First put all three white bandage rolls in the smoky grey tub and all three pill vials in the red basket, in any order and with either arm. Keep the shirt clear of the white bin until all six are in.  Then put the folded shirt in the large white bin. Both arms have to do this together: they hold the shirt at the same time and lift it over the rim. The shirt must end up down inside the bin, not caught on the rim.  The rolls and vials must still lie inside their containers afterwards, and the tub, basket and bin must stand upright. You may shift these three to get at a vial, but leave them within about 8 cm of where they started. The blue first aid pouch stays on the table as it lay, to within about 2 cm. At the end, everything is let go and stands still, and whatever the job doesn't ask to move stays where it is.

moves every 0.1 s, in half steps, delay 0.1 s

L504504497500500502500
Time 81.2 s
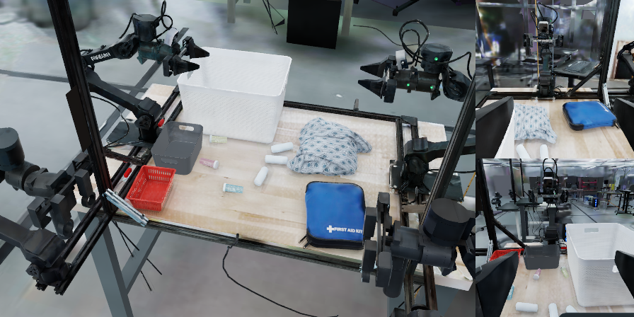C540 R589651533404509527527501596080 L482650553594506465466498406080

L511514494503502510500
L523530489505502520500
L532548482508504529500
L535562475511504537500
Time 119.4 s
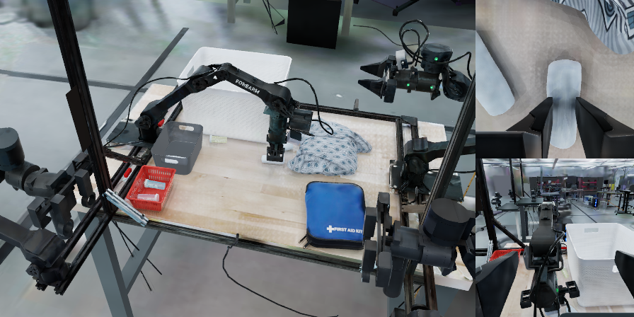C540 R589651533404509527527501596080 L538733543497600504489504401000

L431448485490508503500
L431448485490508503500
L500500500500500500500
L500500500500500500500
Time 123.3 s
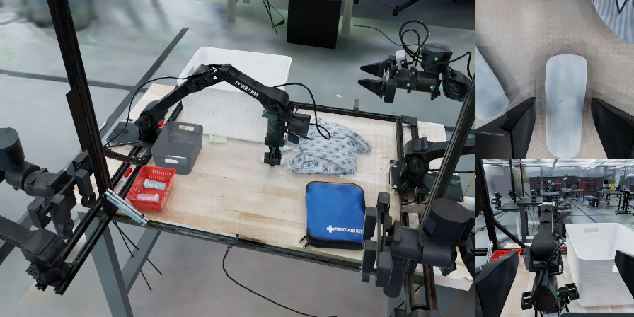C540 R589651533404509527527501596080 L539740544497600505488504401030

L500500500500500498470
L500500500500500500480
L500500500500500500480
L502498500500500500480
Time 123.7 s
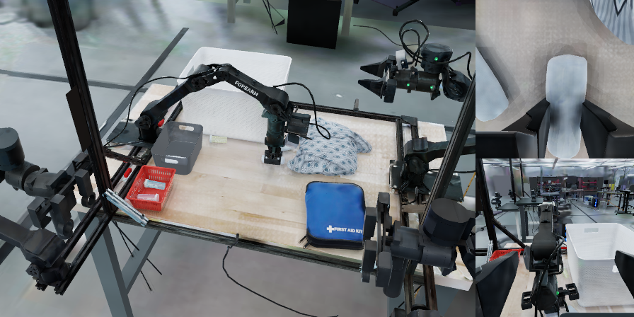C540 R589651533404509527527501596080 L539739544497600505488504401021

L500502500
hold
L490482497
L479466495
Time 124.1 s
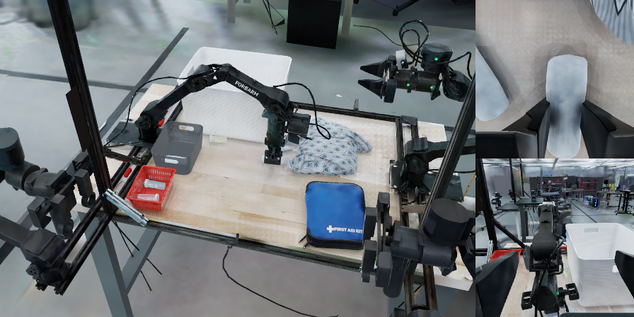C540 R589651533404509527527501596080 L539739544497600505488504401021

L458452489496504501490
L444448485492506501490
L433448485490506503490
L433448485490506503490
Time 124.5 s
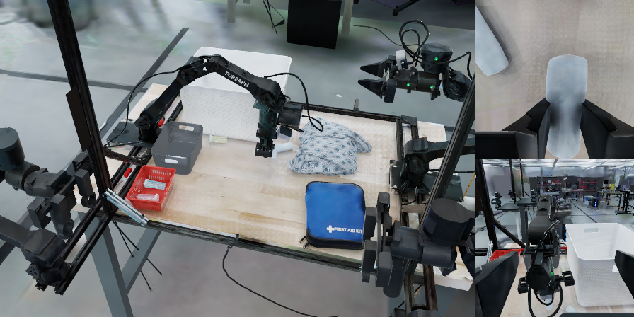C540 R589651533404509527527501596080 L529728541497600501485500401021

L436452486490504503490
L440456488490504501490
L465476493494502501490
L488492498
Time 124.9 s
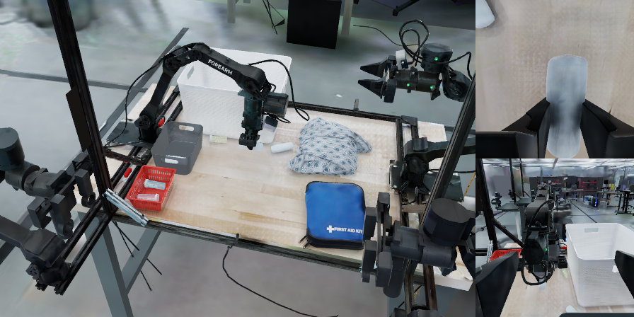C540 R589651533404509527527501596080 L519720538495600495482495402021

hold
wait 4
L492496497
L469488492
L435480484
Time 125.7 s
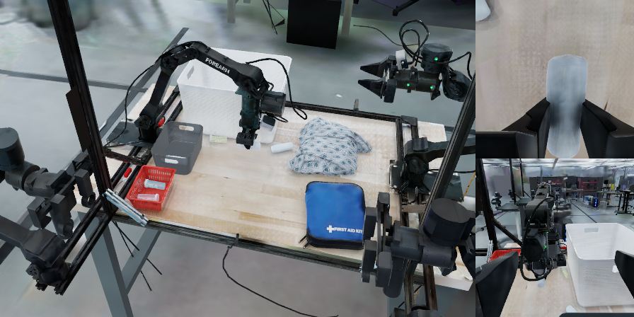C540 R589651533404509527527501596080 L516719538495600495482494402021

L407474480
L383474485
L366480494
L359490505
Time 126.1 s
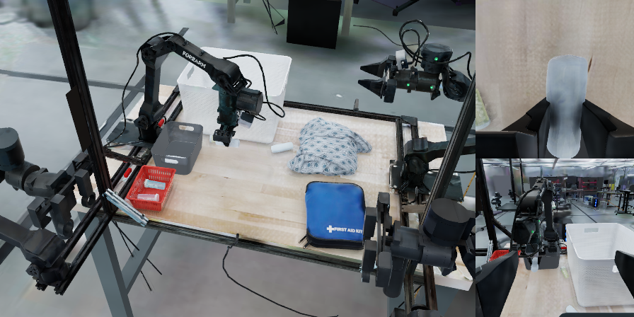C540 R589651533404509527527501596080 L497714535495600495482494402021

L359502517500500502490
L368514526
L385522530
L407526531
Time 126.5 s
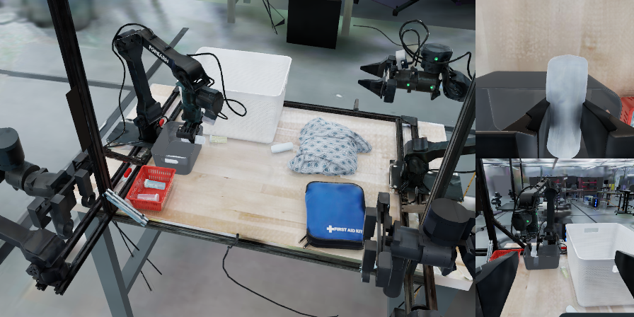C540 R589651533404509527527501596080 L467715539495600496482495402021

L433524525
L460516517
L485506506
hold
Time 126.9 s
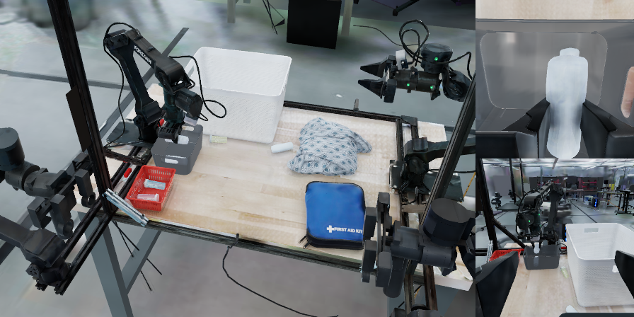C540 R589651533404509527527501596080 L458718543495600496482495402021

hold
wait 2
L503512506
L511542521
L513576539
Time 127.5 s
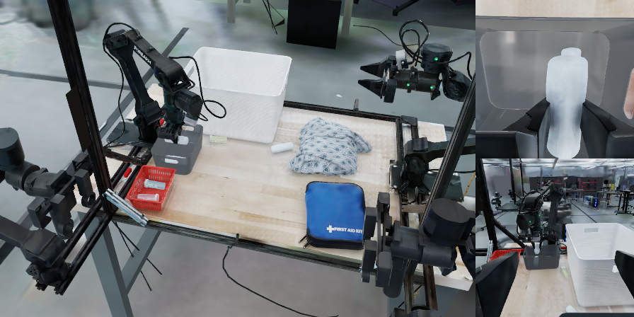C540 R589651533404509527527501596080 L459722544495600496483495402021

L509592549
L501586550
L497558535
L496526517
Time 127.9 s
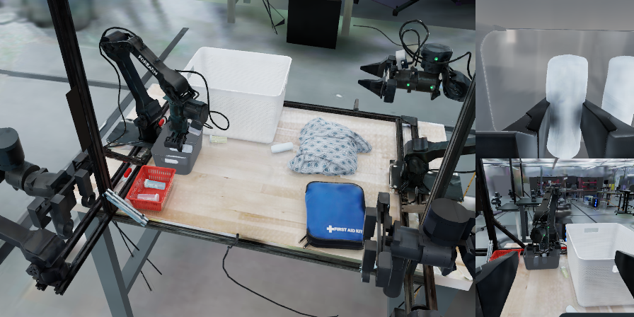C540 R589651533404509527527501596080 L459736553495600495482494402021

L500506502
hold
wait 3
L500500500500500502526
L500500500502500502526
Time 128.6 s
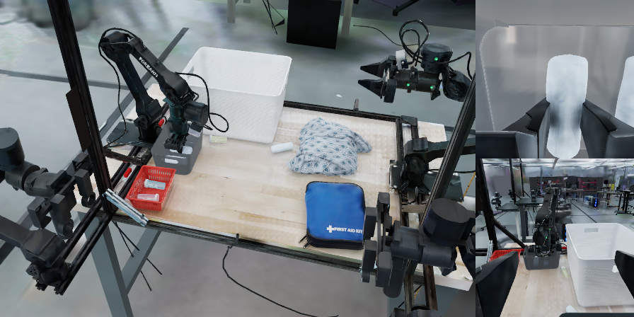C540 R589651533404509527527501596080 L459738554495600495482494402022

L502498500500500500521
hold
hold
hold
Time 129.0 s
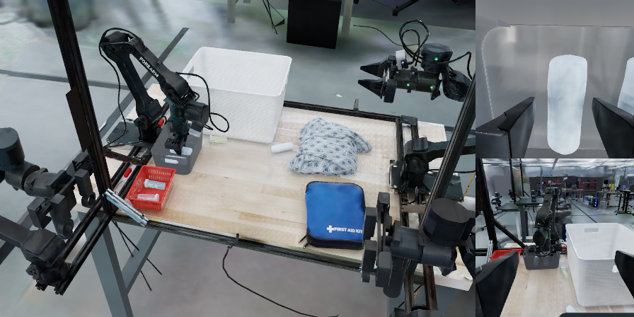C540 R589651533404509527527501596080 L459738554494600495482494402045

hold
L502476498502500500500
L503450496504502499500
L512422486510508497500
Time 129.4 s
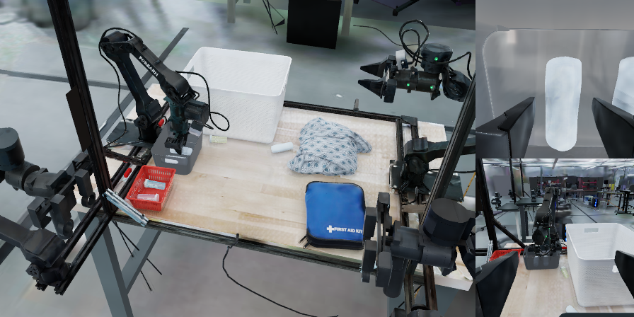C540 R589651533404509527527501596080 L460734553494600496481495402045

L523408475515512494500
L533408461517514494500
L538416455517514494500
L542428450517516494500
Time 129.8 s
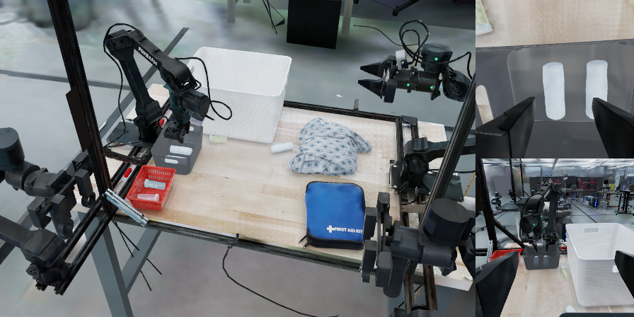C540 R589651533404509527527501596080 L465718547498600507473506404045

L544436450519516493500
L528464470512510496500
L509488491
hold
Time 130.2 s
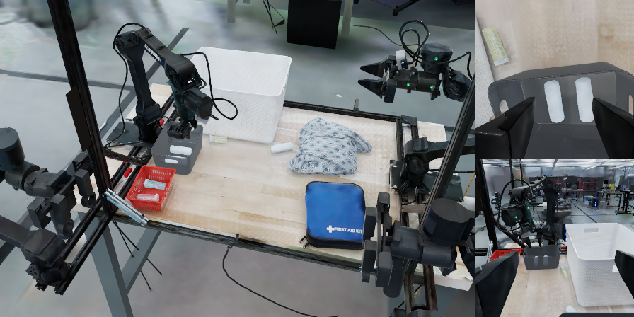C540 R589651533404509527527501596080 L472708539502599517466516408045

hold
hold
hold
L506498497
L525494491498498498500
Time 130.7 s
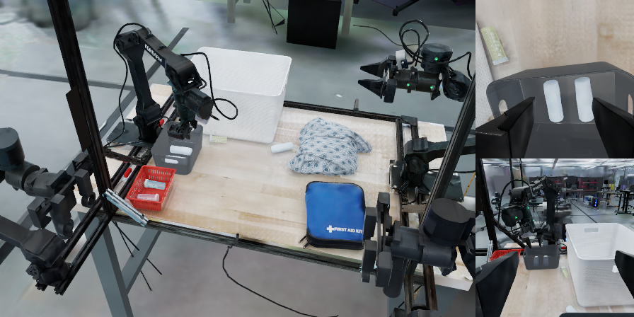C540 R589651533404509527527501596080 L472708539502599516466516408045

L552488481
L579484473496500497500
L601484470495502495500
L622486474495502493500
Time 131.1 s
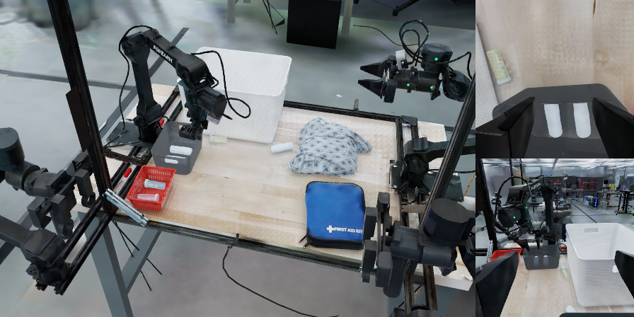C540 R589651533404509527527501596080 L486706534504599514466514407045

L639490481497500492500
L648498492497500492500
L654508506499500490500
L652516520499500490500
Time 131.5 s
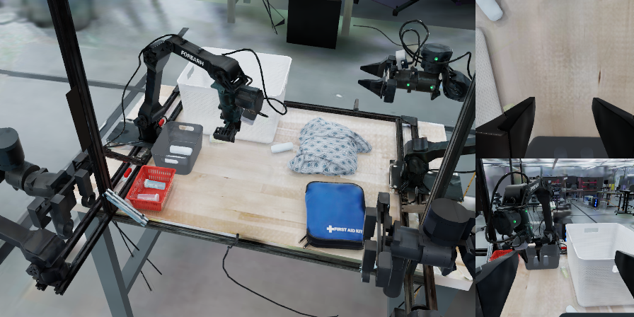C540 R589651533404509527527501596080 L515706533509599512467514407045

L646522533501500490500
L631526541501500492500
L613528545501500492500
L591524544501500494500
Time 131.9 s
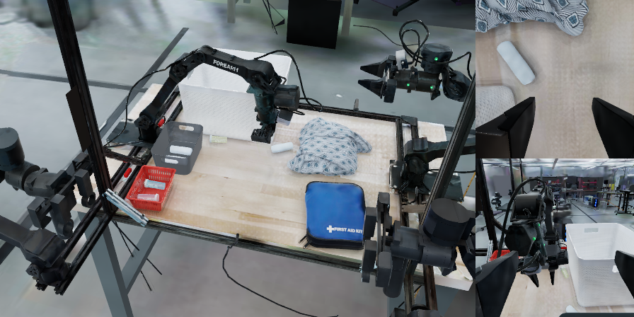C540 R589651533404509527527501596080 L541712541514598512468516407045

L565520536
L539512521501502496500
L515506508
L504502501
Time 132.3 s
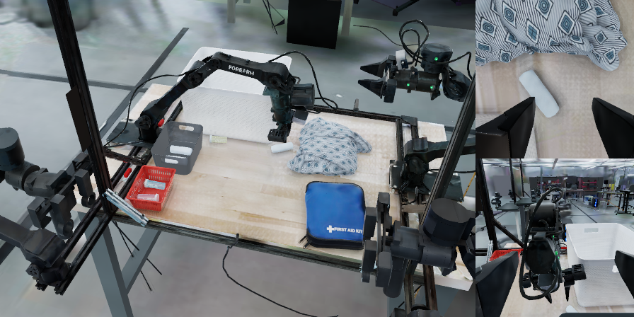C540 R589651533404509527527501596080 L550715546517598513468517407045

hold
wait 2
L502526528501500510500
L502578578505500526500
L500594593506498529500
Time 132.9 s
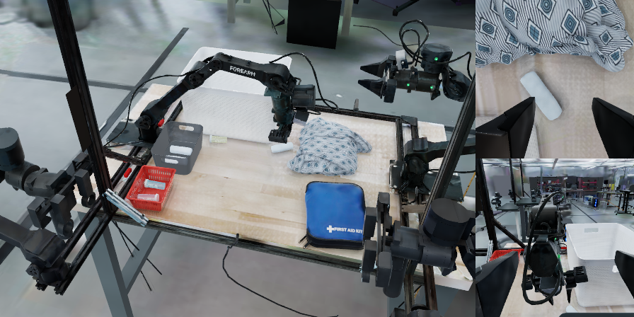C540 R589651533404509527527501596080 L551721552510599514466516407045

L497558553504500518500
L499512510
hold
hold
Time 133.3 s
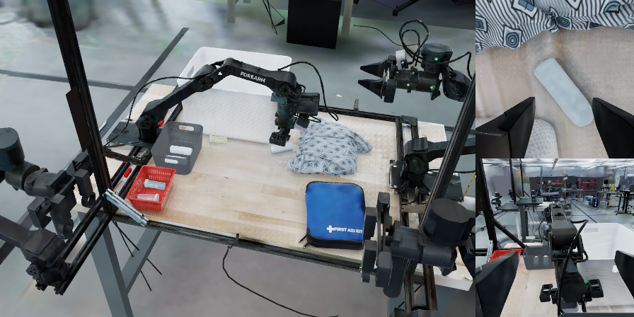C540 R589651533404509527527501596080 L550729559502599515465515408045

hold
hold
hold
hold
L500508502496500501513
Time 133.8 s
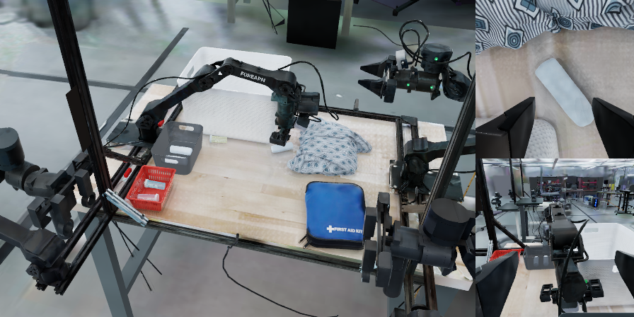C540 R589651533404509527527501596080 L550729559502599515465515407045

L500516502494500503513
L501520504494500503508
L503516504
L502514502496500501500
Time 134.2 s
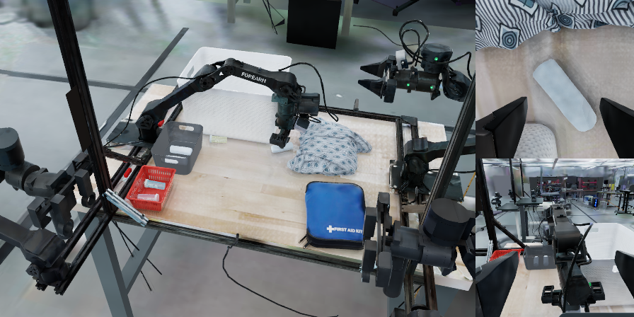C540 R589651533404509527527501596080 L550732560501599512465512407058

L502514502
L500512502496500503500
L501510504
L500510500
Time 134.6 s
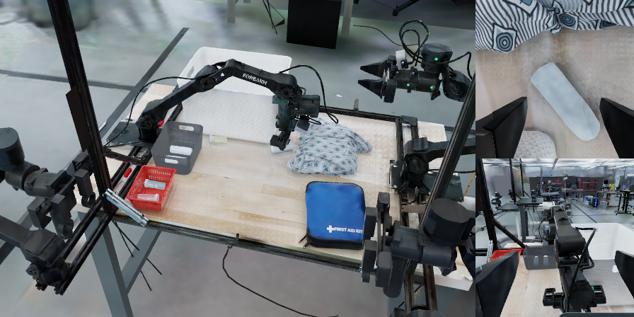C540 R589651533404509527527501596080 L551734560500599511465510407058

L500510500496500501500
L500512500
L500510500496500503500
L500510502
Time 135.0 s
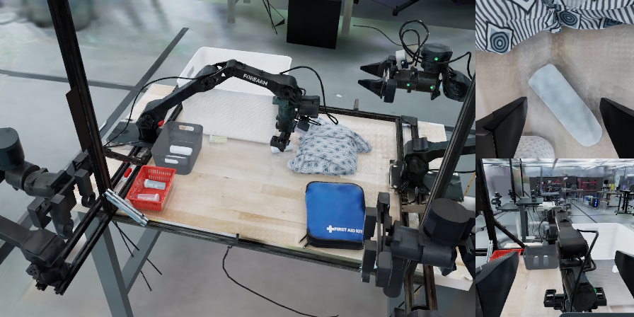C540 R589651533404509527527501596080 L551736560500600509465508407058

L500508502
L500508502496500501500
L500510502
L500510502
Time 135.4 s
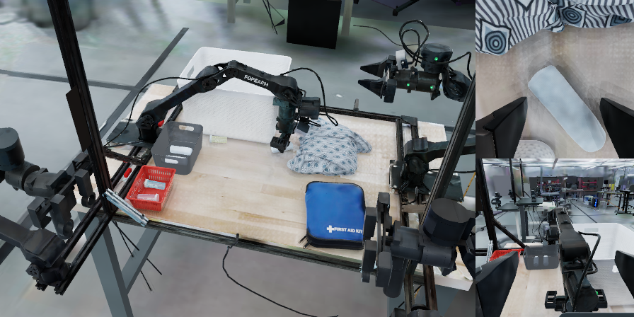C540 R589651533404509527527501596080 L551738561499600506465506406058

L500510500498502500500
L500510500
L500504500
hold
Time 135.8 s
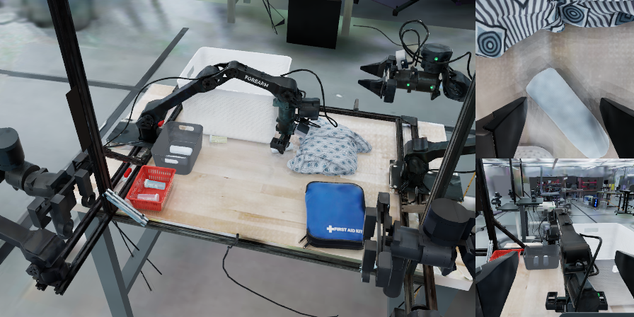C540 R589651533404509527527501596080 L551739561499600506464506407058

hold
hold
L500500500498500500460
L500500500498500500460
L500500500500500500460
